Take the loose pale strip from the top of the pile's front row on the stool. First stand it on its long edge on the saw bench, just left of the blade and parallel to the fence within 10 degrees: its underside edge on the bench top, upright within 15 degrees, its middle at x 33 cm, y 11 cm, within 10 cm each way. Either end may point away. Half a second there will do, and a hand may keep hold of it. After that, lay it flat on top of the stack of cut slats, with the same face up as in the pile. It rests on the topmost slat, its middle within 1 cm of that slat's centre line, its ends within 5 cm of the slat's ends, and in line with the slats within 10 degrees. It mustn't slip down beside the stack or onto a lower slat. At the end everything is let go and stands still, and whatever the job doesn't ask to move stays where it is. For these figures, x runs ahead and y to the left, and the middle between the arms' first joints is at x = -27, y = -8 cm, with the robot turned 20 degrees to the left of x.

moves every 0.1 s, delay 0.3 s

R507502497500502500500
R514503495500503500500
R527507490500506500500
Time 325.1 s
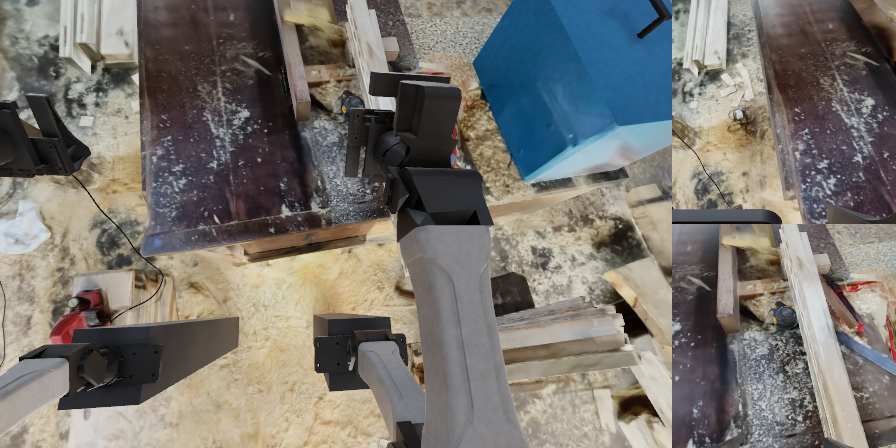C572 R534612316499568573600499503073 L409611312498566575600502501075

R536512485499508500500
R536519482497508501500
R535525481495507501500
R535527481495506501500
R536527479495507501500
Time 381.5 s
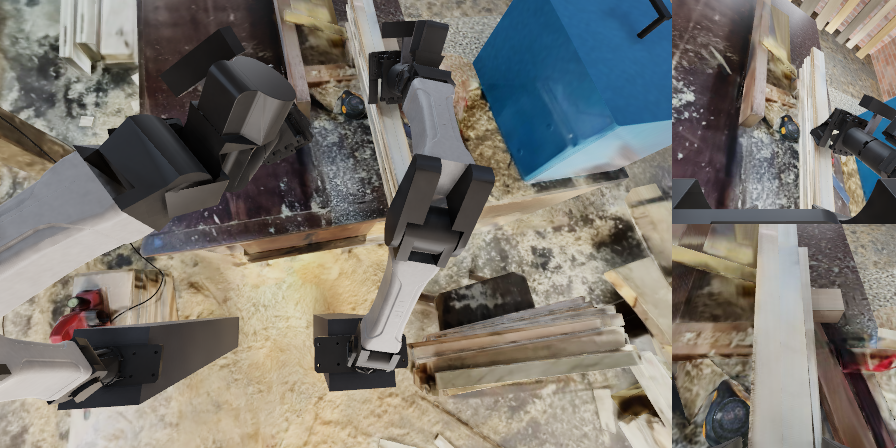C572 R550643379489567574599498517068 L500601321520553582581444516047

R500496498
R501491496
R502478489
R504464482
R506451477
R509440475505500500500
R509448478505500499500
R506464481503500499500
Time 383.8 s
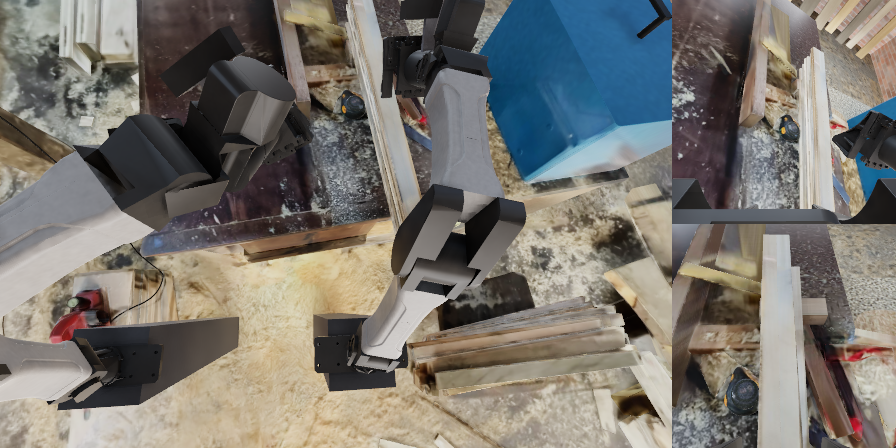C572 R553625368489566574599498517068 L500601321520553582581444516047

hold
hold
hold
hold
hold
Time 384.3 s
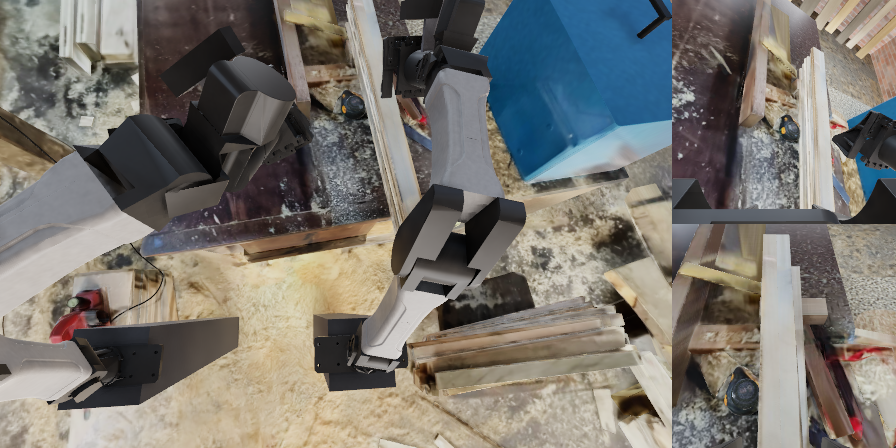C572 R553625368489566574599498517068 L500601321520553582581444516047

hold
hold
hold
hold
hold
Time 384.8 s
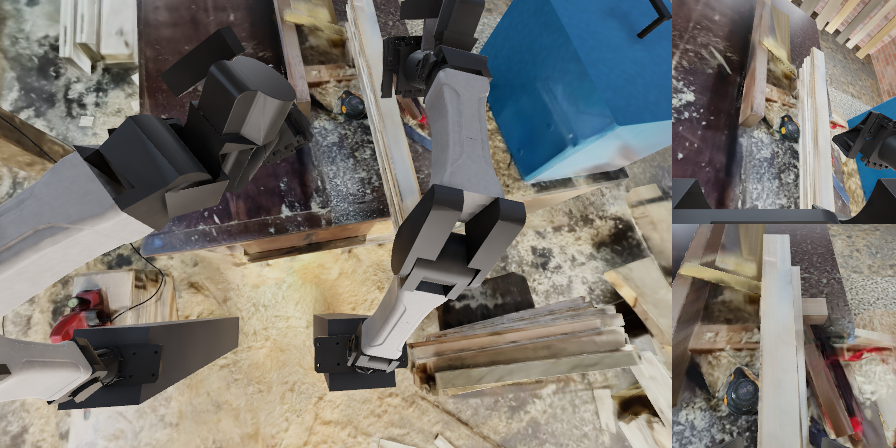C572 R553625368489566574599498517068 L500601321520553582581444516047

done
